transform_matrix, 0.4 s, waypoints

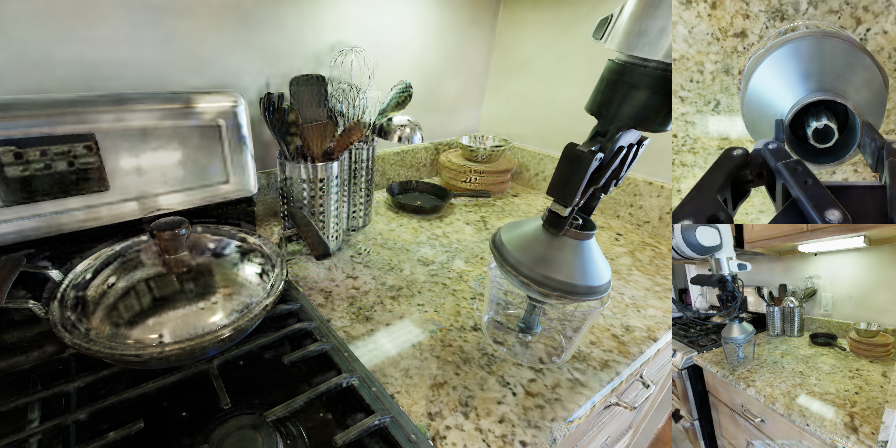R 411 109 186, 15 5 -99, -11 99 3, 57. Camera 211 524 371, 78 -43 -46, -48 -88 1
matrix: -0.982 -0.111 0.150 0.411 -0.105 0.993 0.050 0.109 -0.154 0.033 -0.987 0.186; gripper: 0.057

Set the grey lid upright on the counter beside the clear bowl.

matrix: -0.994 -0.105 -0.006 0.419 -0.105 0.994 -0.004 0.112 0.007 -0.004 -1.000 0.230; gripper: 0.016
